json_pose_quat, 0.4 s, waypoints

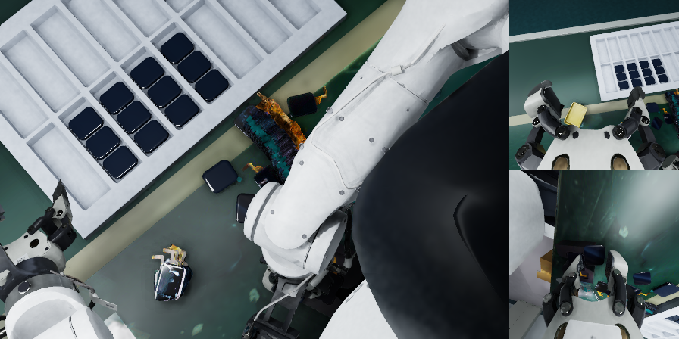R 171 25 38, -21 11 -97, 91 39 -15, 43. L 458 247 219, 82 -11 -56, -14 -99 -1, 120. Camera 171 104 1068, 16 -14 -98, -65 -76 0
{"right": {"position": [0.171, 0.025, 0.038], "rotation": [0.118, -0.552, -0.825, 0.014], "gripper": 0.043}, "left": {"position": [0.458, 0.247, 0.219], "rotation": [0.028, 0.882, -0.063, 0.466], "gripper": 0.120}}

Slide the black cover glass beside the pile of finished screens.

{"right": {"position": [0.171, 0.025, 0.037], "rotation": [0.116, -0.553, -0.825, 0.017], "gripper": 0.030}}
